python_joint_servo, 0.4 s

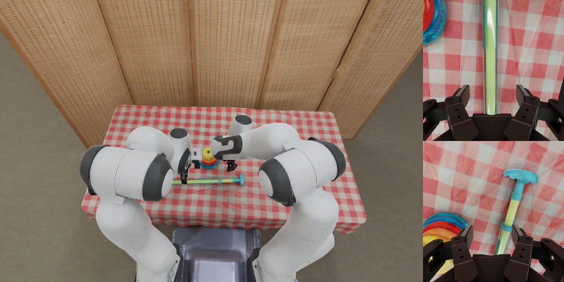R joints 27 10 -4 -139 18 147 37, 434 -36 109, -8 14 -99, -95 -30 4, 55. L joints -34 0 22 -157 -3 153 30, 370 170 86, -7 -1 -100, -99 -10 7, 65. Camera -182 23 1198, 57 2 -82, 5 -100 1
right.servo_j([0.478, 0.169, -0.063, -2.429, 0.318, 2.560, 0.639])
right.gripper.move(0.055)
left.servo_j([-0.601, 0.004, 0.387, -2.742, -0.057, 2.678, 0.530])
left.gripper.move(0.065)

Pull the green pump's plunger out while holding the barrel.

right.servo_j([0.548, 0.094, -0.149, -2.649, 0.038, 2.742, 1.059])
